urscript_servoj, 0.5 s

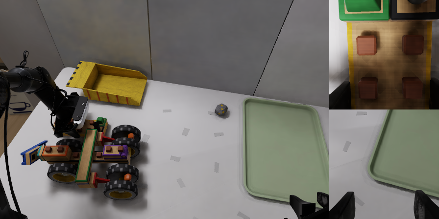R joints 22 36 -27 -7 40 7, 195 -241 215, 67 23 -70, 32 -95 0, 51. L joints 19 122 -74 -20 50 114, 369 371 18, 4 -25 -97, -99 -14 0, 63. Camera -20 -9 693, 61 14 -78, 22 -97 0
servoj([0.3901, 0.6204, -0.4686, -0.1172, 0.6973, 0.1182]) # right
rq_move(126) # right
servoj([0.3269, 2.1275, -1.2856, -0.3491, 0.8734, 1.9925]) # left
rq_move(94) # left

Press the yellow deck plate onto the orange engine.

servoj([0.3180, 2.0467, -1.3192, -0.3210, 0.9802, 1.9454]) # left
rq_move(199) # left
